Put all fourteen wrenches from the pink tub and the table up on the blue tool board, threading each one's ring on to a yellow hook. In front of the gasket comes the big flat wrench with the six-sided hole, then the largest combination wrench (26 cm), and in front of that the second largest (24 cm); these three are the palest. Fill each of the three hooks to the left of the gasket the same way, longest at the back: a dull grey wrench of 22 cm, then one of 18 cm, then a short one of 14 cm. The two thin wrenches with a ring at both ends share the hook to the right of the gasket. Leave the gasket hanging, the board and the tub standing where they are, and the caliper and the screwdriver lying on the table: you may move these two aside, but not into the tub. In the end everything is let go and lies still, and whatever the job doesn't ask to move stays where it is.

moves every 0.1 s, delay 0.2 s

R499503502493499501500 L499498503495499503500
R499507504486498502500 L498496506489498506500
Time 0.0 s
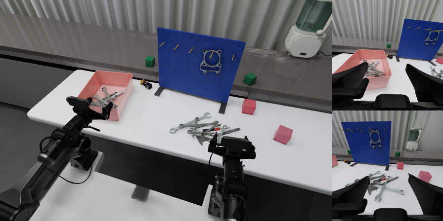C546 R562649362522514597597493479100 L426644405532506594595496468100

R497508509477496502500 L496490515481496510500
R497501514473495501500 L494479523478495513500
R497495521471493500500 L492478533475495514500
R497496526469491499500 L490483539473495515500
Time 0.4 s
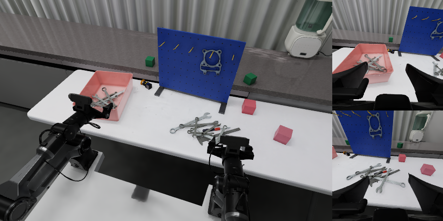C546 R561656363518538591598492484100 L425645408527528592596498472100

R496500531467488499500 L489493544470497513500
R495502533466486499500 L490498547469499511500
R493505537466484500500 L491503550469502508500
R493507539466484501500 L491505552469504506500
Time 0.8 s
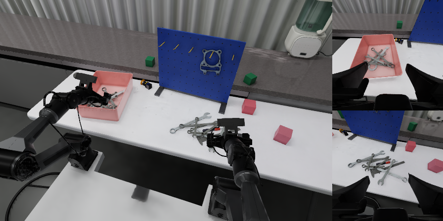C546 R558659370508570571599489500100 L420644421514561578597508476100

R492509540468482502500 L490506553471507503500
R491510540470480503500 L490506553473509501500
R492507534477483503500 L492501545481509499500
R494503528484486502500 L495496536488507498500
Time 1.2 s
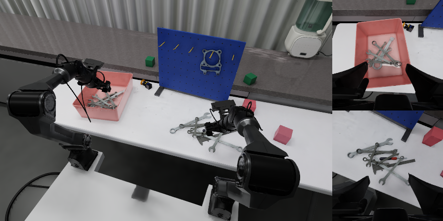C546 R557664383497591540598494521100 L415650440511586550595505469100

R495497514491491502500 L500490519494505497500
R496492504495495502500 L504487506498503497500
R496489498498497502500 L507485497499502497500
R496488497499498502500 L508484495500501497500
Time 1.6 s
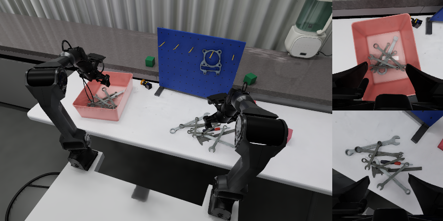C546 R557668391492596528595498531100 L412653450513591540593502464100

R496488497 L508484495500501497500
R496488497 L508484495501501497500
R497490496 L507486496501501497500
R498492496 L505490497
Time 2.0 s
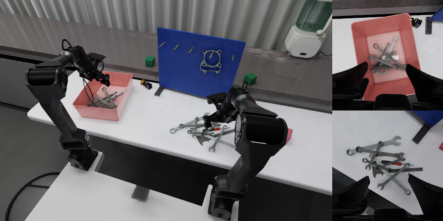C546 R556667391491596527595500532100 L412652450514591539593501464100

R499495498 L503494498
R500497499 L502497499
hold
hold
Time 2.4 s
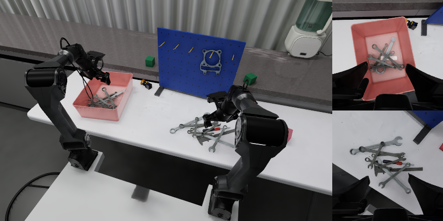C546 R555665390490596527594500533100 L413649449516590540593500464100

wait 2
L499505501495493499495
L498510501490486497495
L496518506485474495486
L494526509481467495489
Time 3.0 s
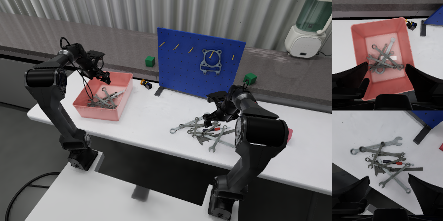C546 R555665390490596527594500533100 L414649450516591538595497468096

L494530513480459496482
L495530514480455498487
L496528514483455500491
L496526513485457501500
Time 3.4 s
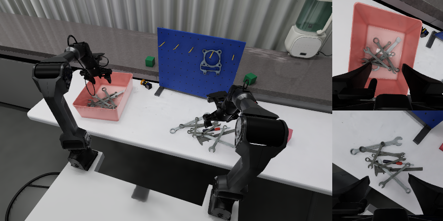C546 R555665390490596527594500533100 L414657454509596525599488510073

L496521510489467502500
L496516507493475502500
L495509502495487503500
L494504498497494503500
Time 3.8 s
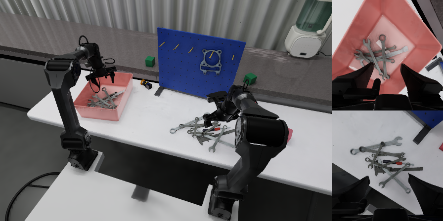C546 R555665390490596527594500533100 L415664459503599515586489550071

L493501496498498504500
L493500495498499504500
L493500494497500504500
L492500494497500504500
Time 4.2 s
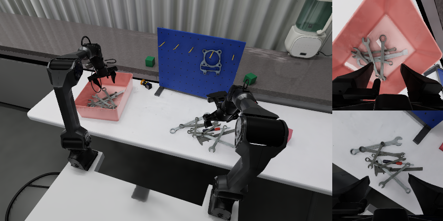C546 R555665390490596527594500533100 L415665460503599515583489555071

L493500495498500503500
L496500497
L498500498
L499500498
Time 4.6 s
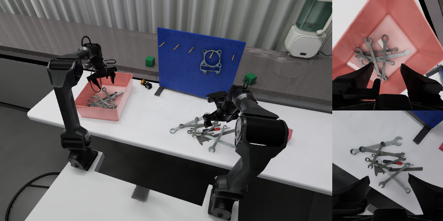C546 R555665390490596527594500533100 L414665459500599513583492555071

hold
hold
R504503498495510501492 L501513500499500497478
R509505497490519502492 L502526500499500494478
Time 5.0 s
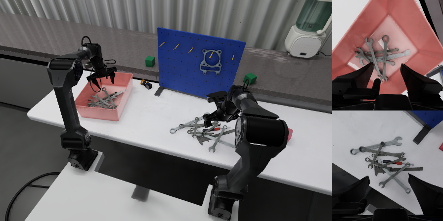C546 R555665390490596527594500533100 L413665459500599513583493555071

R516509498484535503482 L499538499497500494477
R522513498481545504485 L498545500497500494488
R523514499480552502485 L498540500498499495494
R523513499481553501491 L499533501499499497500
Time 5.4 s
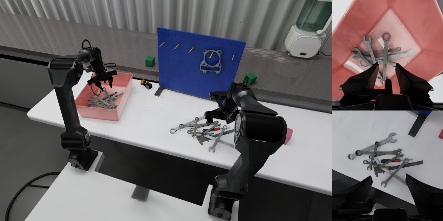C546 R559666391493598518600506503079 L413674458503599510583492555038

R519511500485544499500 L501525500499499497500
R515509500489534498500 L502521498498500498500
R509506498493519498500 L502514498
R506503496495509498500 L502509498
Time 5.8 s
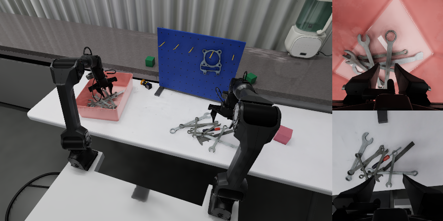C546 R564669393497600505588505452071 L412683458505600508583492555038

R504502494496502498500 L502505499
R504501494497500498500 L502504500
R504501494497500498500 L502504500
R504501493497500498500 L502504500
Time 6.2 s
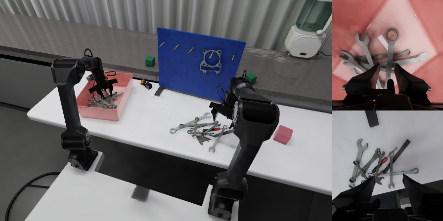C546 R564670393498600504584504446071 L412684457505600507583492555038

R503501494497500499500 L501503500
R502501496 L501502499
R501501498
hold
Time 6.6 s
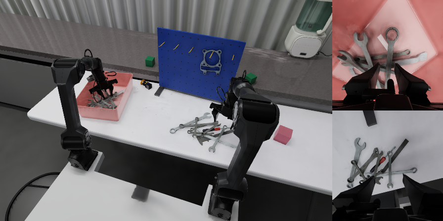C546 R565670392499600502584502446071 L412685457506600507583491556038

hold
hold
hold
R501513501501500498470 L500500500501500500462
R503525503503499495470 L500500500501500500462
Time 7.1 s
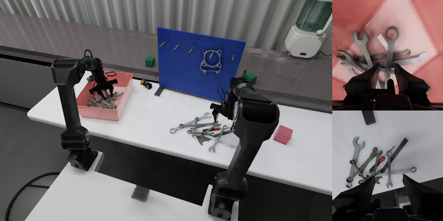C546 R565670392499600501584501446071 L412685457506600507583491556038

R501538502503499495468 L500499500500500500477
R499543503503499496483 L500499500500500500487
R497538503502500498492 L500493498499500500487
R498531503 L500487496498500500487
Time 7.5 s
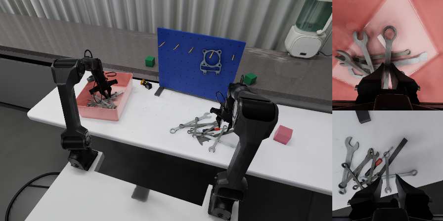C546 R567679391503600502584498445026 L412686457506600507583491556014

R497524501 L501470501504500499490
R497520498500499500500 L501453507510500499490
R496513497 L503429510520501499490
R497507498 L506415508527502498490
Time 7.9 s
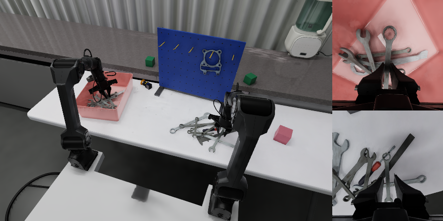C546 R567688391504600502583498444026 L413680457507599509582489556014

R497503499 L519408502533507497490
R497502500 L531410497536511495490
R496502500 L554426493538519495490
R496502500 L571440492539524495490
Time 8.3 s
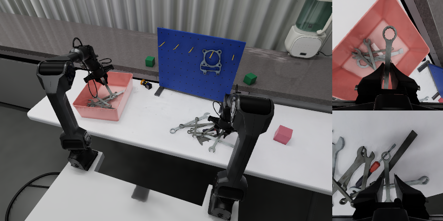C546 R567689391504600501583498445026 L416653456511592538585472545014

R498502500 L583460491537527495490
L588472492536528495490
L590478495537526496490
L590478498538524497490
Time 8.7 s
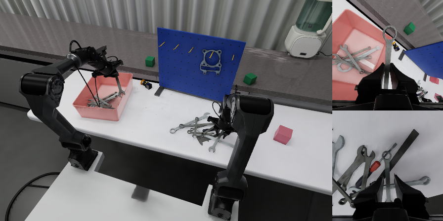C546 R566690391504600502584498445026 L441641449531574560591459504014

L590475502541518498490
L590471504543514498490
L589469510546506502490
L586467513548498504490
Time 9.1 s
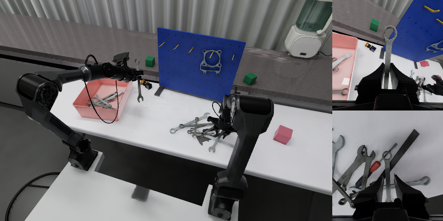C546 R566690391504600502584498445026 L472639444551550570585464463014

L573466520545490505490
L562461525543485504490
L541461531532487501490
L524463534523490499490
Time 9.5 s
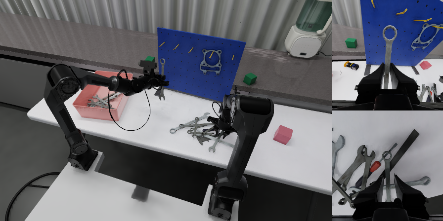C546 R566690391504600502584498445026 L499638447549524584587489452014

L510465525516494497490
L502465516513496496490
L499465509512497495490
L499465507512497495490
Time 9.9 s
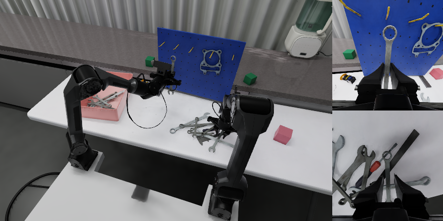C546 R566690391504600502584498445026 L506638453544517588590496456014

L499465507512497495490
L499465507512497496490
L499469505511498496490
L499478503508498498490
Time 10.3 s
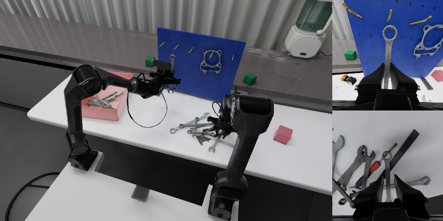C546 R566690391504600502584498445026 L505635455542513590591496458014

L499487501505499499490
L500492500
L500496499
L501497499
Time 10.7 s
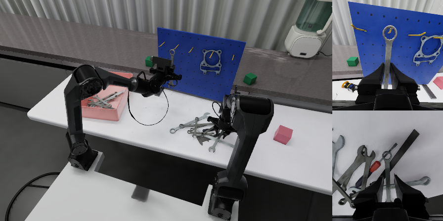C546 R566690391504600502584498445026 L505630456541507591591497459014

L501498499
hold
hold
hold
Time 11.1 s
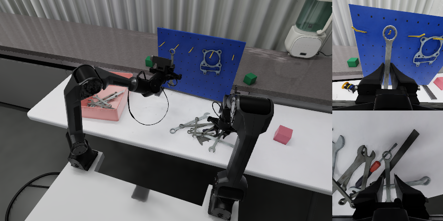C546 R566690391504600502584498445026 L505629456541506591591497459014

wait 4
L504502504
L507503509500500499490
L509504513500499499490
L508507516500498499490
L506509518
L505510519500497500490
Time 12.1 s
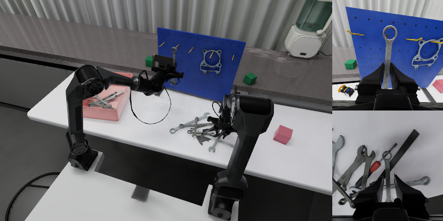C546 R566690391504600502584498445026 L509628458541504591591496459014

L505509521501497501490
L505507524502497502490
L505504526503496502490
L505503527503496502490
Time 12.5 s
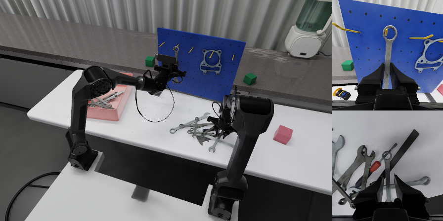C546 R566690391504600502584498445026 L511630464539503592592496461014

L504504524503497502490
L502506521502497501490
L499505514
L498502508
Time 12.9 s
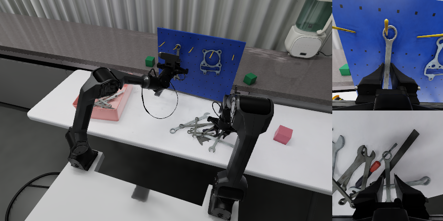C546 R566690391504600502584498445026 L513631472536500593593499464014

L497500504
L497500503
L497500503
L498500502
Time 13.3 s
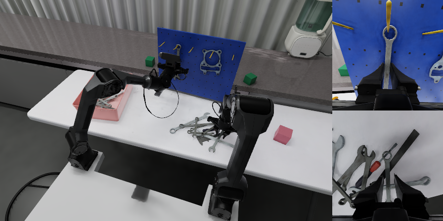C546 R566690391504600502584498445026 L513632473535499594594500465014

hold
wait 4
R500500500500500500475 L500500500500500500516
R500500500500500500475 L500500500499500500516
R500500500500500500488 L500500500499500500513
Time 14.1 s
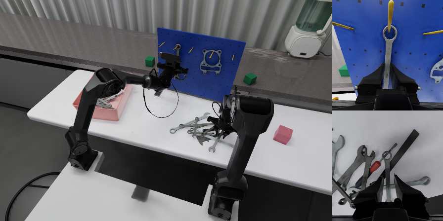C546 R566690391504600502584498445012 L513631473535499594594500465016

R500500500500500500489
R500500500500500500489 L500502500
L500502500
L500502499
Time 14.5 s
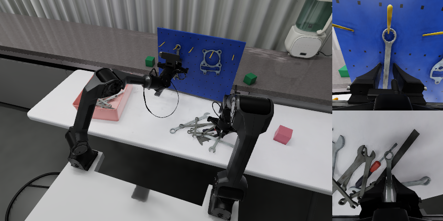C546 R566690391504600502584498445012 L513631473535499594594500465029

L500502499
hold
R499494499 L497503485499502501500
R498489499 L494504471499503502500
R492475506508498503490 L481509460498508513500
R487461513517496505490 L473511453499512524500
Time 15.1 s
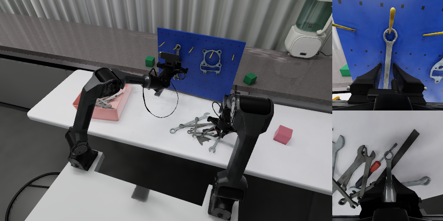C546 R566690391504600502584498445012 L511631471535501594594500465029

R475448523532491506490 L453516459499517538512
R465442529543486506490 L438523467498520548512
R456438538550483503490 L423530477498521553514
R449435545552482499490 L417535481498520555509
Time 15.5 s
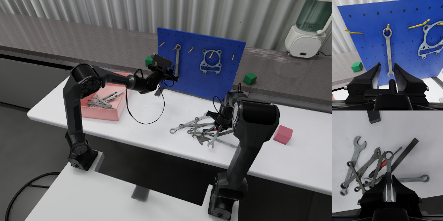C546 R560677395497596527588515454012 L498632456548516586582528450040

R446435551550484494490 L415537485496519554513
R446434554548486491490 L415538489495517554509
R448435555545490489490 L414541491491517553512
R467449541532496492490 L443536494491511535508
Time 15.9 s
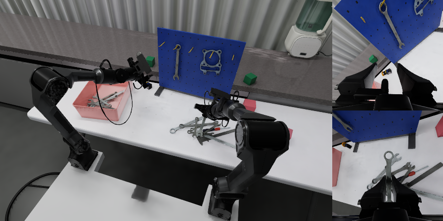C546 R541661407488573567595528487012 L469636451547545576540566436056

R469449542530500490490 L443538495487510534500
R466447548529506487490 L437539496482512536507
R458439557533510483490 L421544496477515544507
R459437559530517481490 L419548494469519544500
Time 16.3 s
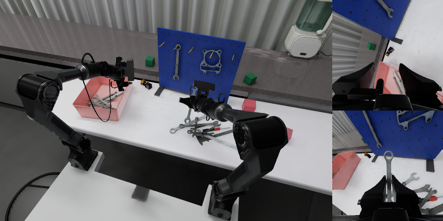C546 R525650419486551585598521504012 L447643449532568566498570429066

R462438558527523482490 L422553492462520542500
R472443553521527487490 L433556489457520535500
R480448546517529491490 L442556486455520530500
R488455538513523495490 L461551486460515520500
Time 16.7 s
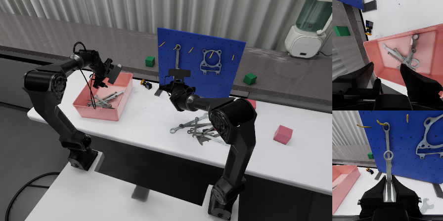C546 R507638438507530595600502492012 L420652450502592540454536419070

R493458533511517497490 L476545486466511512500
R505461529510511498490 L490534486476505505500
R513461528510507498490 L497526484482502502500
R516461518510505498490 L500521483486499500500
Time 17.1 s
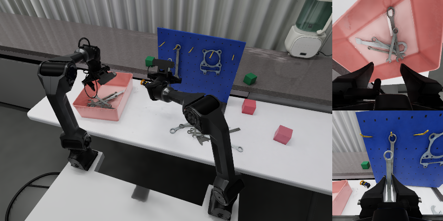C546 R501635450527525593596500472012 L409661451488598515438505422070

R515461511510503498490 L501520482487499500500
R511461504509502498490 L502520482487498500500
R508460502509501498490 L502520482487498500500
R508460502509501498490 L502517485489498500500
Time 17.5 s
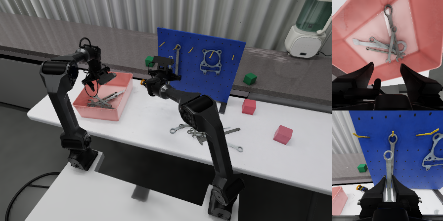C546 R503636454530524592595499469012 L409662450488598513437502422070

R508460501509501498490 L502511489493499499500
R507465501508501498490 L502506492496499499500
R506472500507501499490 L502503495
R504483500504500500490 L502502496
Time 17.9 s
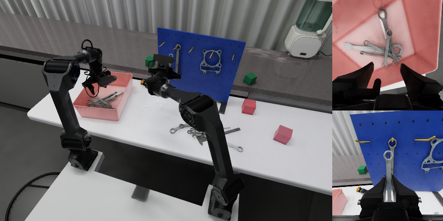C546 R504630455531520593595500469012 L408666448487599505438496422070

R501494500 L502502497
L501502498
R498503500
R498503500
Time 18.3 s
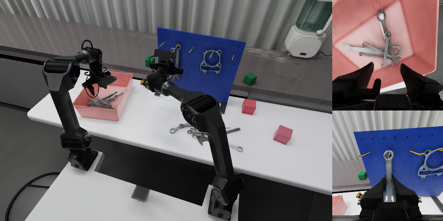C546 R505625455531516594595500468012 L409667447487599503438495422070

R498503500
R498503500
R498502500
R499502500
R499502500
R499502500
R499502500
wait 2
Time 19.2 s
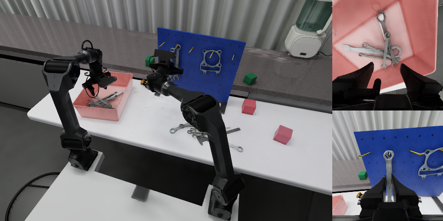C546 R505625455531516594595501469012 L409667446488599503438495422070

hold
R501503500
R501504501499501499490
R503502503
R504499504501502500490
R504499504
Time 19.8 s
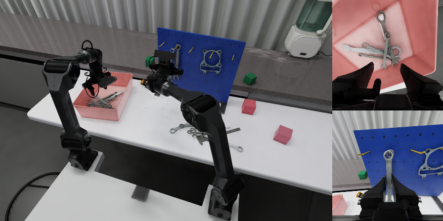C546 R505626455531516594595500469012 L409667446488599503438495422070

R503499503
R503499503
R503498502
R503499501
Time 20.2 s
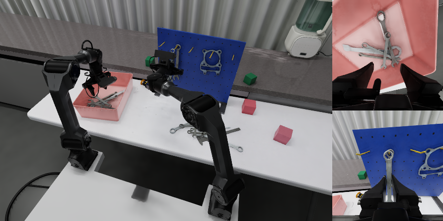C546 R505626456531516594595501468012 L409667447488599503438495422070

R502499501
R502499500
hold
hold
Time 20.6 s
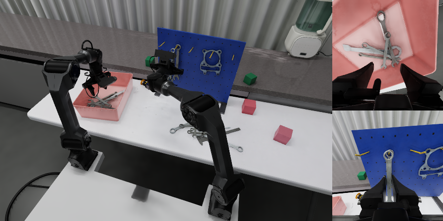C546 R506626456532516593595501468012 L409667447488599503438495422070

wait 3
R499500501
R498501502
R499500505
R500500507501500501490
R501500508
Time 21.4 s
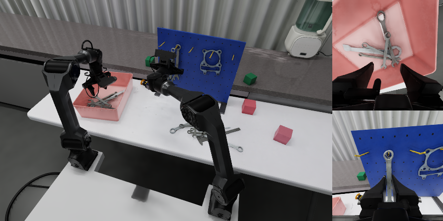C546 R506626457532515593594501467012 L409667447488599503438495422070

R501500508501501501490
R500501508
R500502508501501501490
R501503509
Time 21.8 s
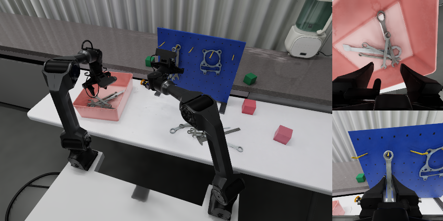C546 R507626459534514593594503466012 L409667447488599503438495422070

R502502509
R504501511501501499490
R505500513501501497490
R506500514500501496490
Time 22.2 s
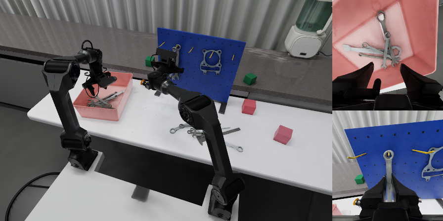C546 R508627462535514593593503464012 L409667447488599503438495422070

R506499514500501496490
R505499513501501497490
R505501512501501498490
R502501508
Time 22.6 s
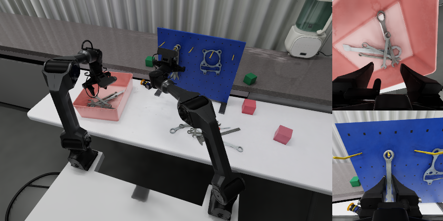C546 R510628467538512592592500462012 L409667447488599503438495422070

R500499504
hold
hold
hold
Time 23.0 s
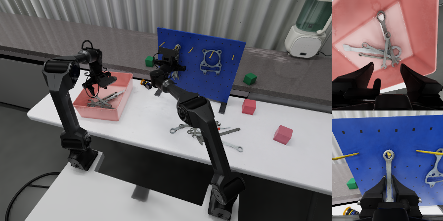C546 R511628469539511591592500461012 L409667447488599503438495422070

hold
hold
hold
hold
